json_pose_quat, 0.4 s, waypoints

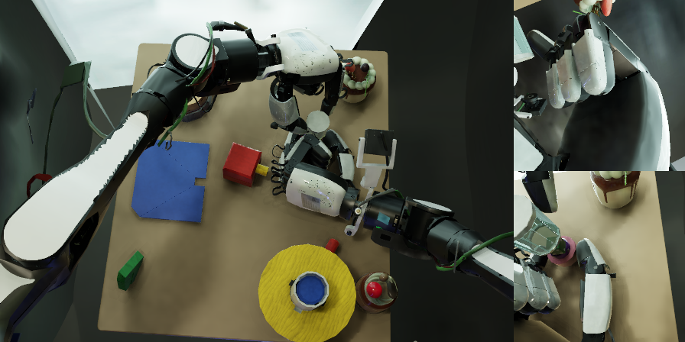R 517 -86 9, 62 12 -77, 10 -99 -8, 39, tips 43 105 67, 46 41 73, 22 75 5, 35 74 -9, 46 75 -28. L 523 -83 74, -68 -54 -49, 63 -78 -1, 30, tips 39 -101 72, 39 -45 74, 22 -73 14, 36 -74 -2, 50 -73 -16. Camera 174 10 870, 31 -1 -95, 5 -100 3
{"right": {"position": [0.517, -0.086, 0.009], "rotation": [0.052, -0.941, -0.033, -0.332], "gripper": 0.039, "thumb": [0.043, 0.105, 0.067], "index": [0.046, 0.041, 0.073], "middle": [0.022, 0.075, 0.005], "ring": [0.035, 0.074, -0.009], "little": [0.046, 0.075, -0.028]}, "left": {"position": [0.523, -0.083, 0.074], "rotation": [0.164, 0.813, 0.290, -0.477], "gripper": 0.030, "thumb": [0.039, -0.101, 0.072], "index": [0.039, -0.045, 0.074], "middle": [0.022, -0.073, 0.014], "ring": [0.036, -0.074, -0.002], "little": [0.050, -0.073, -0.016]}}

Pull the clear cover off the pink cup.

{"right": {"position": [0.516, -0.085, 0.009], "rotation": [0.053, -0.941, -0.033, -0.332], "gripper": 0.055, "thumb": [0.043, 0.108, 0.067], "index": [0.046, 0.038, 0.074]}, "left": {"gripper": 0.000, "index": [0.039, -0.045, 0.075]}}
